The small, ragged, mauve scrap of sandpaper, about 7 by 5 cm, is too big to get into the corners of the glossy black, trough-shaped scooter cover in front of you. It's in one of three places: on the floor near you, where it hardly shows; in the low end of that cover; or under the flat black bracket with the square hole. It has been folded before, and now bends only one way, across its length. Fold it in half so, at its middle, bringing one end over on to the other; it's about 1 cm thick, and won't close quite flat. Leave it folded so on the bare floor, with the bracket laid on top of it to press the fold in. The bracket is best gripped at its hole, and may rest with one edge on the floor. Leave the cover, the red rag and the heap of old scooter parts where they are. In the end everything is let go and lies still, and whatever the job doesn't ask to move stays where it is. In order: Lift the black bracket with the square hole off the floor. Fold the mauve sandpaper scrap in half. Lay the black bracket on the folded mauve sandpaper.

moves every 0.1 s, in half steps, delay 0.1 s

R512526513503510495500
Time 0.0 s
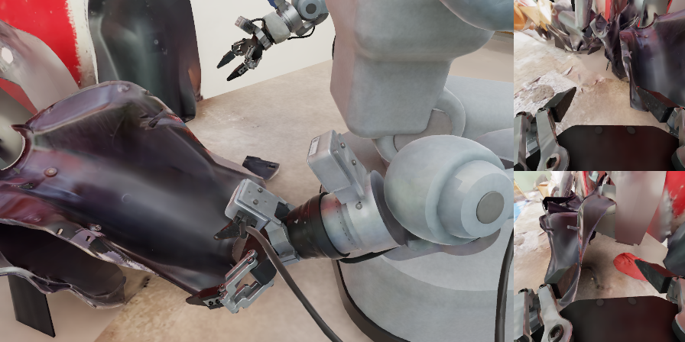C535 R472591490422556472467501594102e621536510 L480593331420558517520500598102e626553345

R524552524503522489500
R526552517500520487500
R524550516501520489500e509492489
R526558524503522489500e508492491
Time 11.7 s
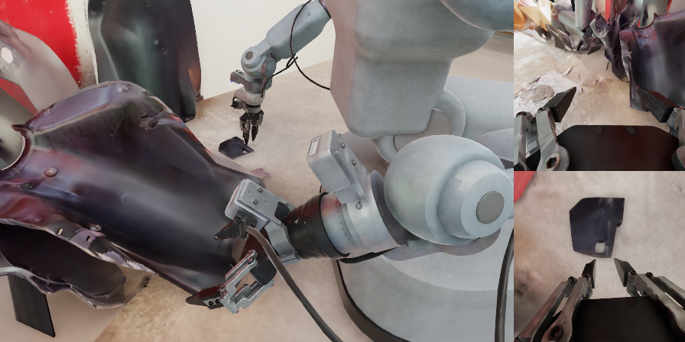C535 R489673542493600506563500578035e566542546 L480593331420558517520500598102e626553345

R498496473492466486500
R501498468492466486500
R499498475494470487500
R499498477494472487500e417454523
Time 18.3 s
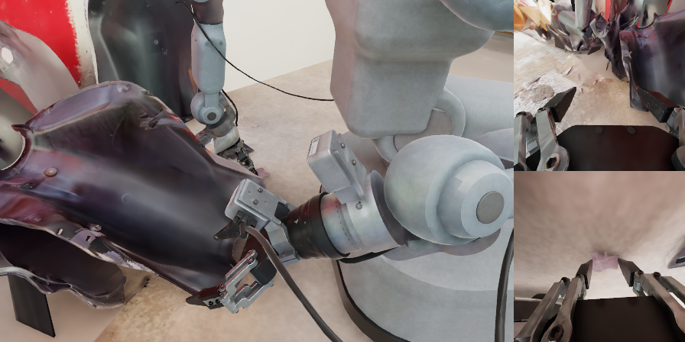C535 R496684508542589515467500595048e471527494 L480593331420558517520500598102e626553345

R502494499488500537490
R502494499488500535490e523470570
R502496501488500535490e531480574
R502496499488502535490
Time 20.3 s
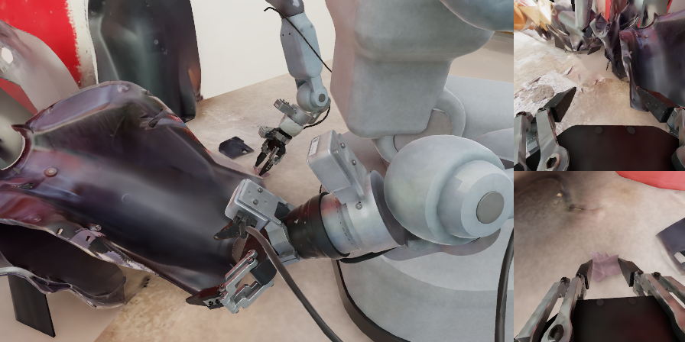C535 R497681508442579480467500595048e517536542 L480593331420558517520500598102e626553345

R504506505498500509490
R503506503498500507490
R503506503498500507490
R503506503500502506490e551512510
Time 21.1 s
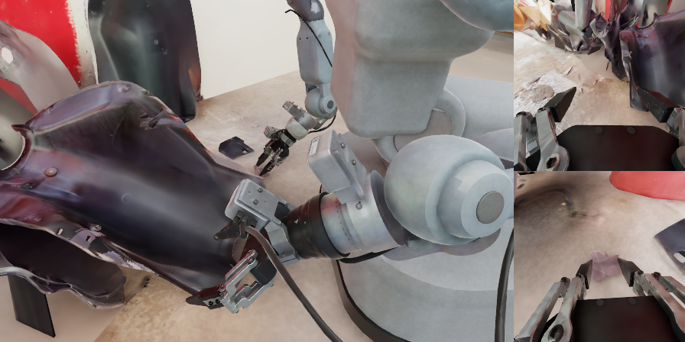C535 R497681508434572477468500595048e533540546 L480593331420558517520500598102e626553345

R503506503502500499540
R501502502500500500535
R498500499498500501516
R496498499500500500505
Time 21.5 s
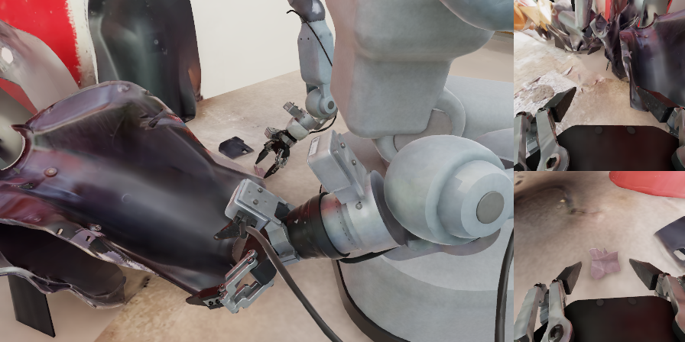C535 R498682509435573478467500595089e534540546 L480593331420558517520500598102e626553345

hold
hold
hold
hold
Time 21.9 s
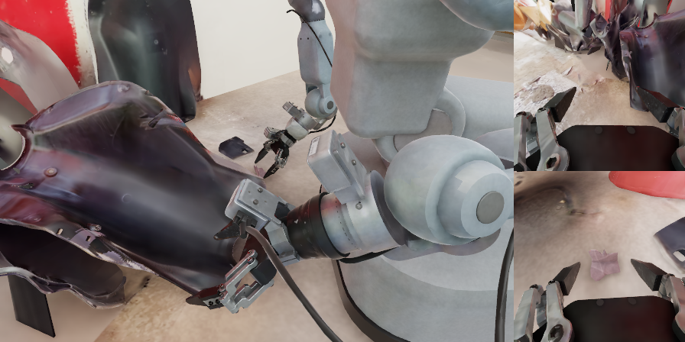C535 R498682509435573478468499595091e534540547 L480593331420558517520500598102e626553345

R502500499504500484500
R502502499510500470500
R491494497512502465500
R490492486511500466500
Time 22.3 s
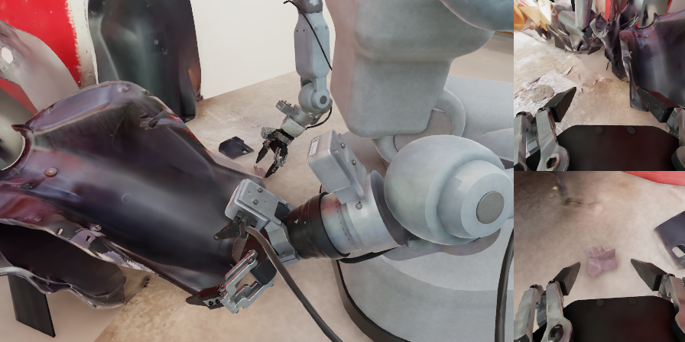C535 R499683511450585484468499595091e533533549 L480593331420558517520500598102e626553345

R488490487509500466500e502464512
R489494491511500466500e500474508
R488492493511502466500
R489494491511500466500
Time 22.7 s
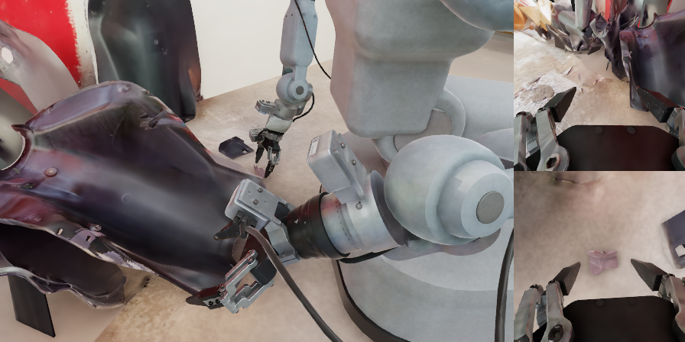C535 R500683510475596492468500595091e531528550 L480593331420558517520500598102e626553345

R488494493511500467500
R488496493511500467500
R488496495512500465500
R485496500514500464500
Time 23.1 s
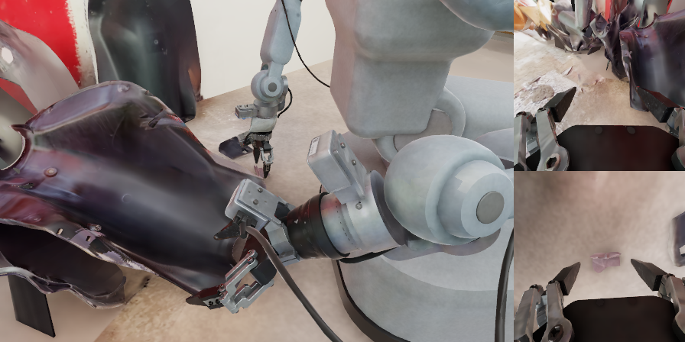C535 R500683509498600499468500595091e525528549 L480593331420558517520500598102e626553345

R484496501513500467500
R484498503513500467500
R487500506512500471500
R486500508510498478500
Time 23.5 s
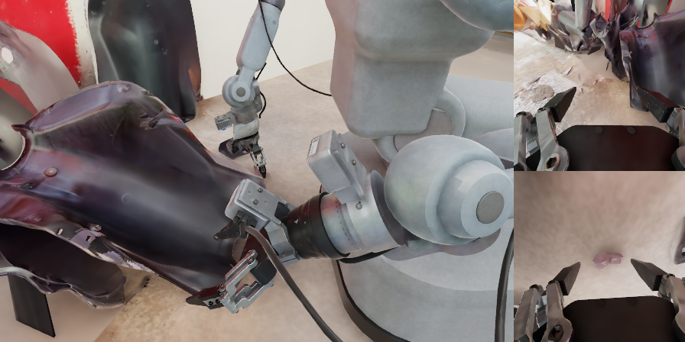C535 R500682507523597507468501595091e513533542 L480593331420558517520500598102e626553345

R491498517511498482500
R491498517510498484500e404476431
R491498513508498485500
R491498517510498484500
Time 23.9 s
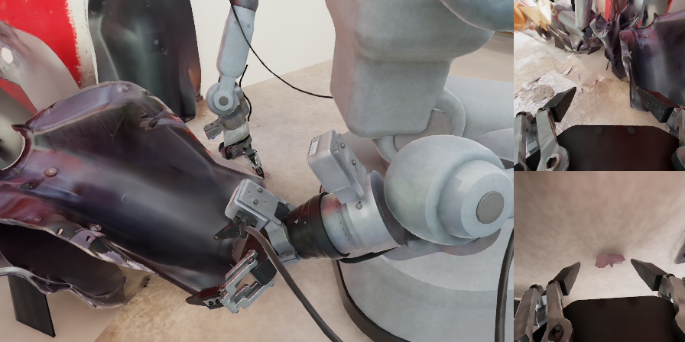C535 R499682507538592512468501595091e492529528 L480593331420558517520500598102e626553345

R494500514507498489500e445490441
R489500514e475492472
R495498512
hold
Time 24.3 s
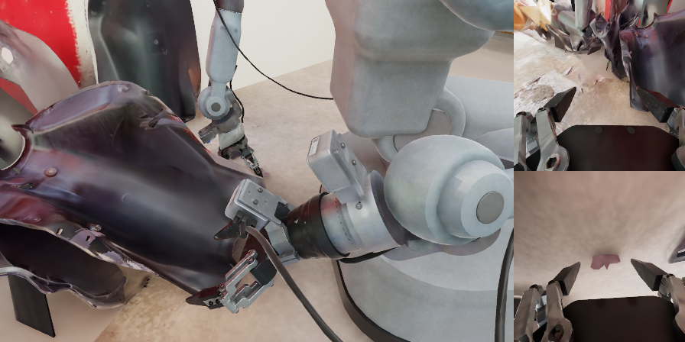C535 R499682509542589515467499594091e484528520 L480593331420558517520500598102e626553345

hold
hold
hold
R498500501500502500492
R498500499500504500492
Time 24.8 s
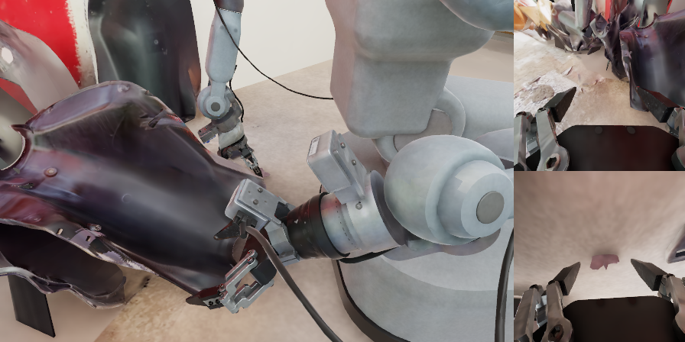C535 R498682509542590515467499594090e484528520 L480593331420558517520500598102e626553345

R498500499500504500484
R498500499500504500484e474488468
R499500498500502500484e474488468
R495498506501498502484
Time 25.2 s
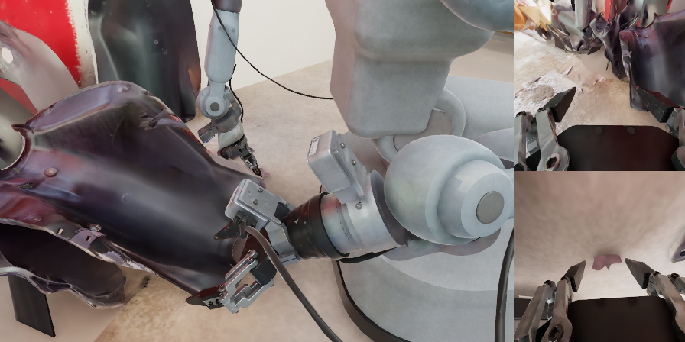C535 R498682508542590513470500595072e482527518 L480593331420558517520500598102e626553345

R499500504500500500484
R502500501500500500484
R501502498500500500484
R502500499500500500487
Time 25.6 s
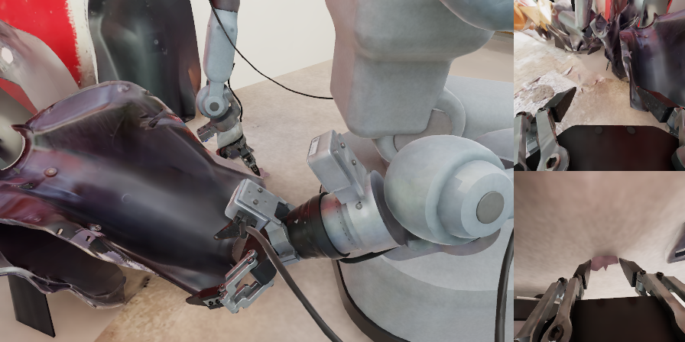C535 R497682509542590514469499595051e481526516 L480593331420558517520500598102e626553345

R502500499500500500491
R502500499500500500492
R502500499500500500492
R502498499494500514490
R502498501490500530490
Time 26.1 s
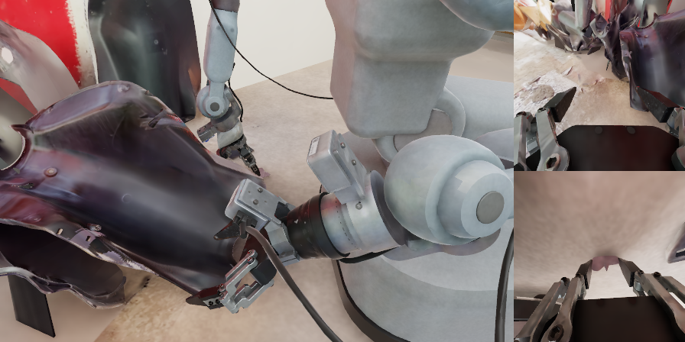C535 R497682509540591513469499595049e482525518 L480593331420558517520500598102e626553345

R504498499488500537490
R506498498488500537490e541472554
R504498499487500539490
R504498499489500539490
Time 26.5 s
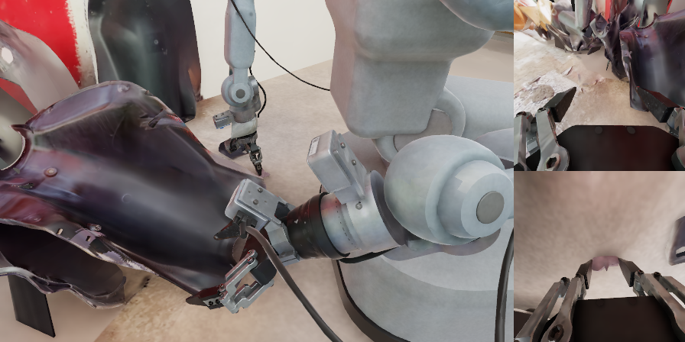C535 R498682509516599506469500595049e489520529 L480593331420558517520500598102e626553345

R504500501488502537490
R508500500488502535490
R518502503488500535490
R517502501488500535490e556526533
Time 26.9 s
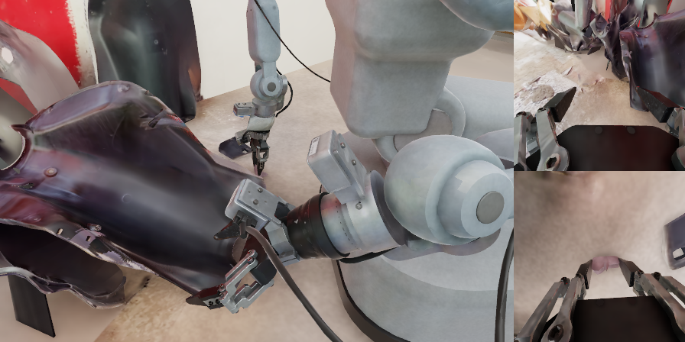C535 R497681509487599497469499595049e499520537 L480593331420558517520500598102e626553345

R516504504489502533490e554532528
R512504505489502534490
R506506507489500534490
R511508509491500532490
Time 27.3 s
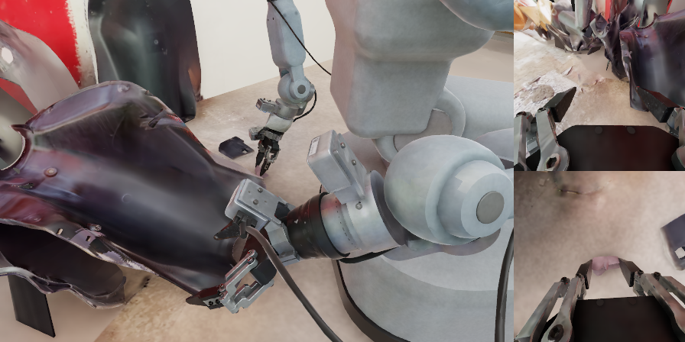C535 R498681508459590487470500595048e510528542 L480593331420558517520500598102e626553345

R507508508493500527490e553546511
R506506507494500523490e561538515
R503504510495502518490
R503504510496502516490
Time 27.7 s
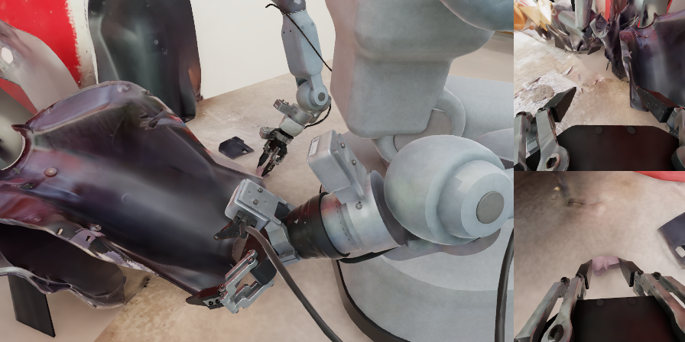C535 R499682508446582482470500595048e517535543 L480593331420558517520500598102e626553345

R500504506497500511490
R500504506498502509490
R498504507498500509490
R498504507498500509490
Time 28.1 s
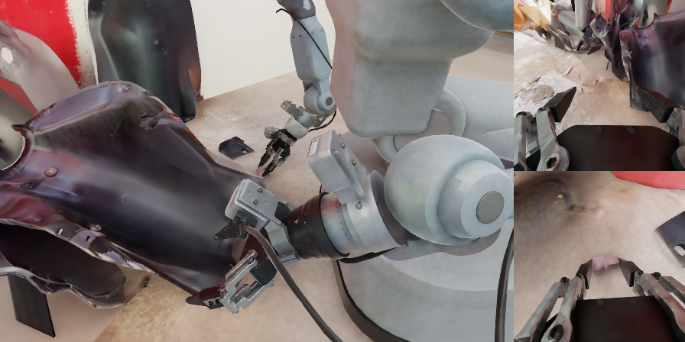C535 R500682509439577480470501595048e525538545 L480593331420558517520500598102e626553345

R498504507
R498504507
R497504505
R497504505
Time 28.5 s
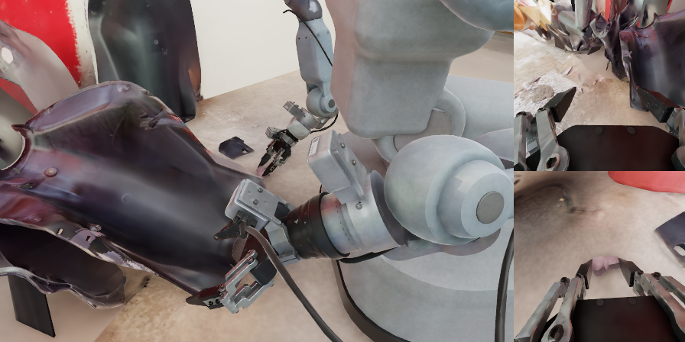C535 R500682509437574479470501595048e530540546 L480593331420558517520500598102e626553345

R497504505
R497504505
R497504505
R497504505
R497504505
R497504505
R497504505
R499504504
R499504504
R497504505502500501518
R497504505502500499518
R499502504502500499514
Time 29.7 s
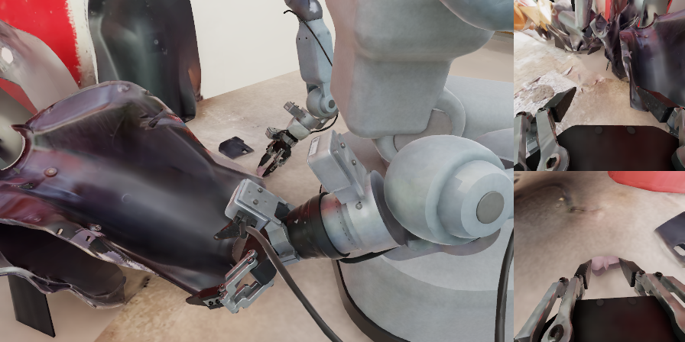C535 R500683509437575480470500595062e531540546 L480593331420558517520500598102e626553345

R499498504
R499498502
hold
hold
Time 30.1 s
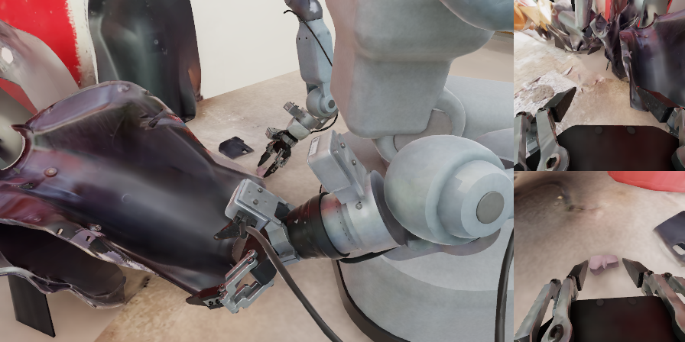C535 R500682509437575480470500595065e531539546 L480593331420558517520500598102e626553345

R499474498502500493500
R502446499504500484500
R495428497503502482500
R496428487503502482500e539410532
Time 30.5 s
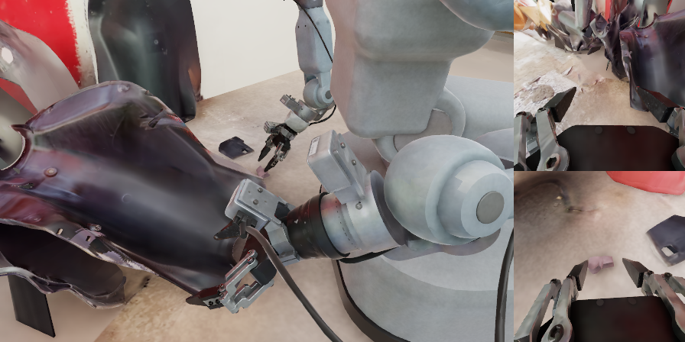C535 R500675511444581483470499595065e533530550 L480593331420558517520500598102e626553345

R497456482502500491500e530450518
R495480485
R504500493
hold
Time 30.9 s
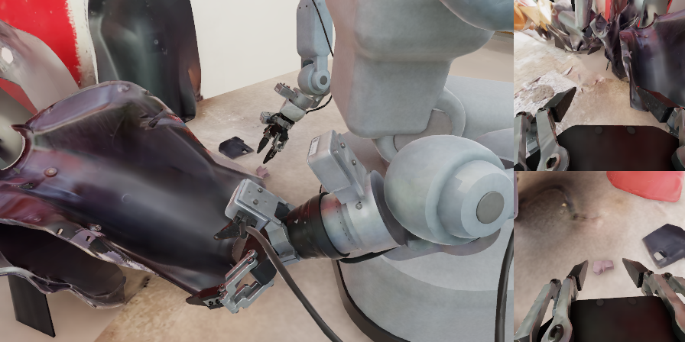C535 R500669509447583484470499595065e536521553 L480593331420558517520500598102e626553345

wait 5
R498500515500516500500
R497500532499532498500
R500500534499538498500
R498500534500538500500
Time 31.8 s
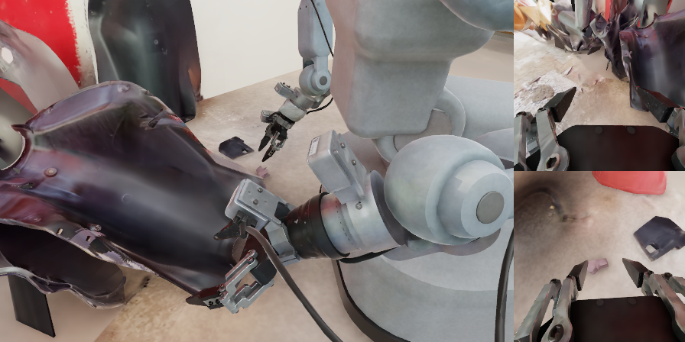C535 R499669514446584492485499599065e537522553 L480593331420558517520500598102e626553345

R497500532498538501500
R497500532498538501500
R495500533499538498500e517506501
R493500533499538498500e517506501
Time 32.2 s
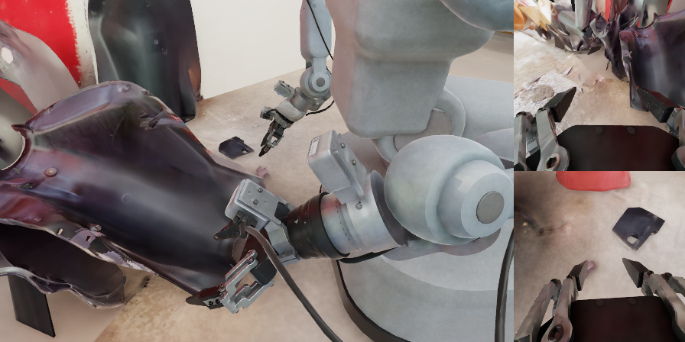C535 R499670523447584509516499599065e537523553 L480593331420558517520500598102e626553345

R491498534498538494496
R491500534497536490500
R484498532495534489490
R481496533492534488492
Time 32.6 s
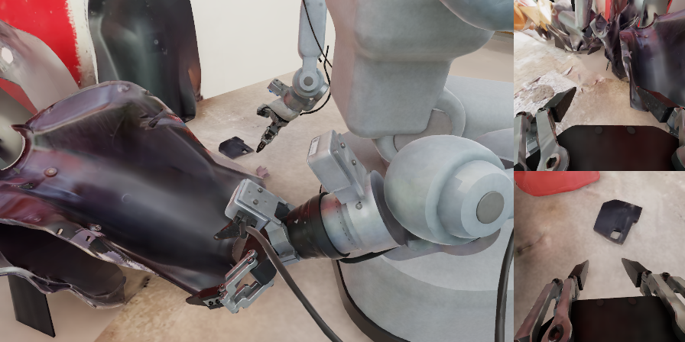C535 R498671531458588521542499591060e539522553 L480593331420558517520500598102e626553345

R478496532490534488489
R476496532491532490493
R477496534493530490489
R480496531493526492492
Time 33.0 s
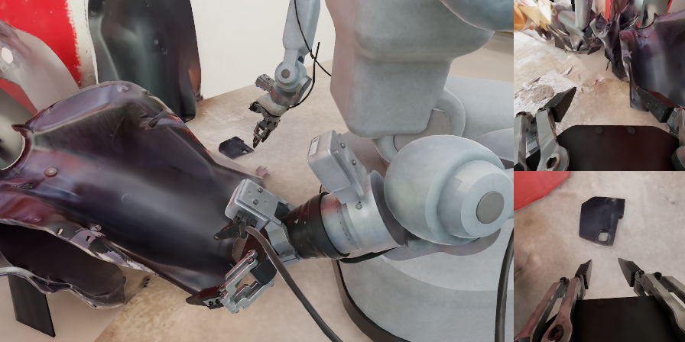C535 R496671536470593523560499580049e539520554 L480593331420558517520500598102e626553345

R481496527494522495495
R487498519498512499500
R488496516498508499493
R491498513497510497493
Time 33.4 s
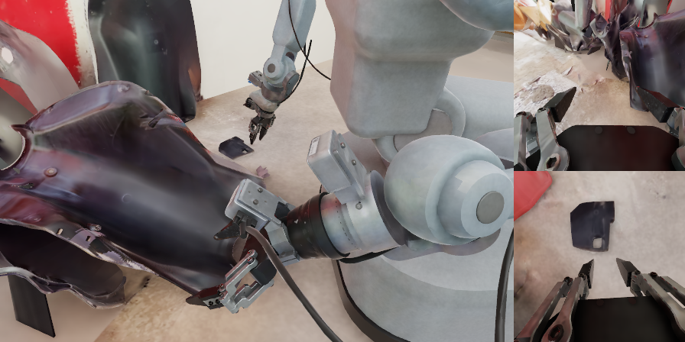C535 R494671540477595523570499572042e539518554 L480593331420558517520500598102e626553345

R487496519497512497495e509500502
R488498516497514497500e509502502
R495500518497514497500
R496500516498510499500
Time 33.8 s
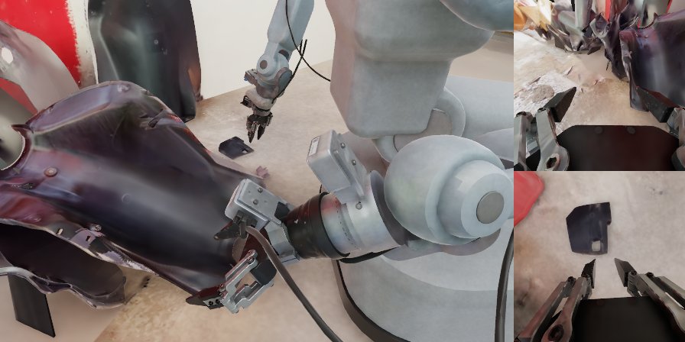C535 R493671542482596522576499565036e540518554 L480593331420558517520500598102e626553345

R495498512
R498498507
hold
hold
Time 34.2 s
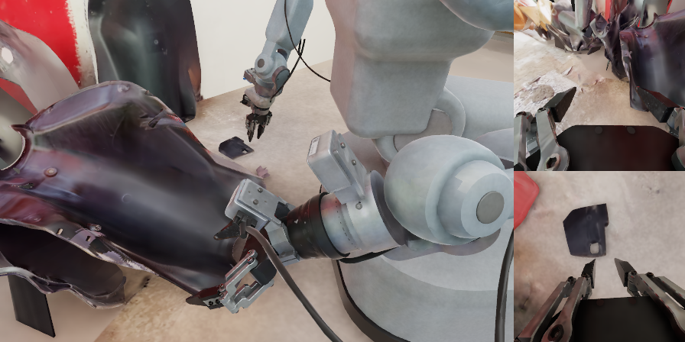C535 R493671543483596521578500563036e540519554 L480593331420558517520500598102e626553345

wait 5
R487518512
R477534521
R476536524
R479530519502498499500
R485526513
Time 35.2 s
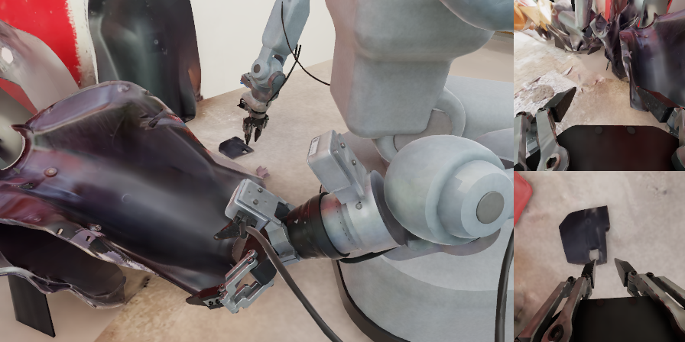C535 R489677547483596522578499563036e538523553 L480593331420558517520500598102e626553345

R487524506
R492518507
R497516503
R498514501
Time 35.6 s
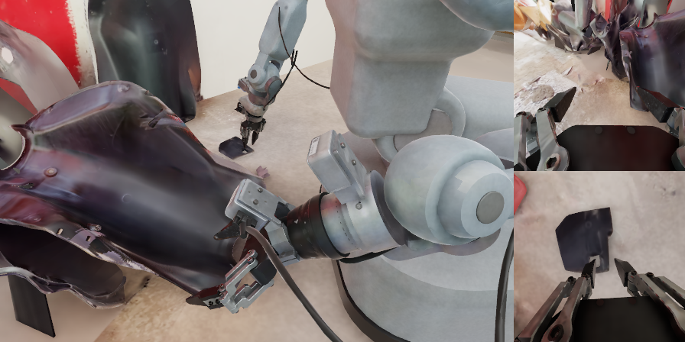C535 R487681549483596522577499563036e536527552 L480593331420558517520500598102e626553345

R502514499
R502514499
R504514499
R501514498
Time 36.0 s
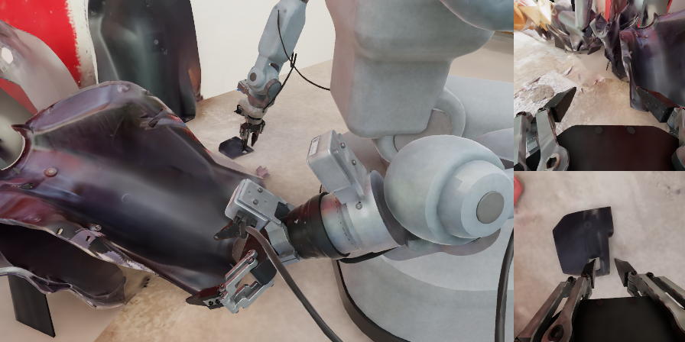C535 R487683549483596522577499563036e536528551 L480593331420558517520500598102e626553345

R503510497498500501463
R503506497498500501463
R504502499499500498475
R504502499499500498477
